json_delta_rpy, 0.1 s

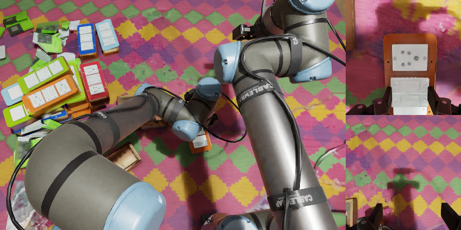R 548 -287 410, 47 0 -88, 2 -100 1, 88. L 388 -150 62, 0 0 -100, 24 -97 0, 56. Camera 25 -36 974, 42 -2 -91, 1 -100 2

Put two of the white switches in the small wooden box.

{"left": {"position": {"x": 0.0, "y": 0.0, "z": 11.6}, "grip": 0.40}}
